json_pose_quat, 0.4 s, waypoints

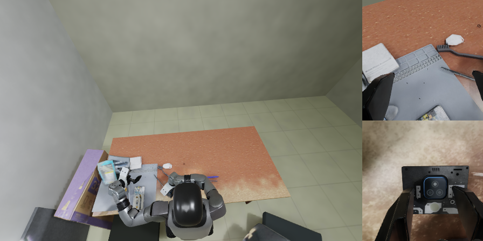R 164 118 14, -19 16 -97, 67 74 -1, 40. L 227 342 178, 70 -42 -58, -46 -88 8, 81. Camera -121 11 1121, 65 2 -76, 0 -100 -3
{"right": {"position": [0.164, 0.118, 0.014], "rotation": [0.121, -0.355, -0.926, -0.042], "gripper": 0.040}, "left": {"position": [0.227, 0.342, 0.178], "rotation": [0.145, 0.868, -0.192, 0.434], "gripper": 0.081}}

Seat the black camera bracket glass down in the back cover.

{"right": {"position": [0.169, 0.121, 0.016], "rotation": [0.122, -0.357, -0.925, -0.048], "gripper": 0.034}}
